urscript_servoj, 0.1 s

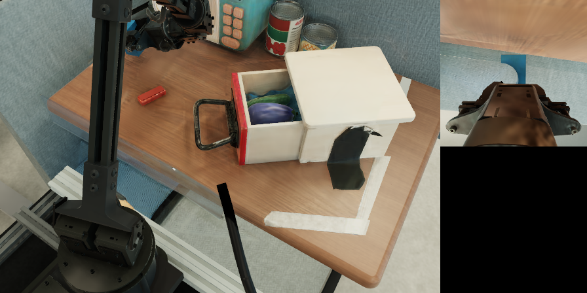R joints 20 34 11 81 62 40, 318 264 67, -10 90 -42, -98 -16 -11, 28. Camera -75 -203 504, 50 35 -79, 58 -82 0
servoj([0.3441, 0.5963, 0.1871, 1.4099, 1.0859, 0.6953])
rq_move(108)

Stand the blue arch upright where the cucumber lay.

servoj([0.3752, 0.6547, 0.2475, 1.6375, 1.1265, 0.6202])
rq_move(255)
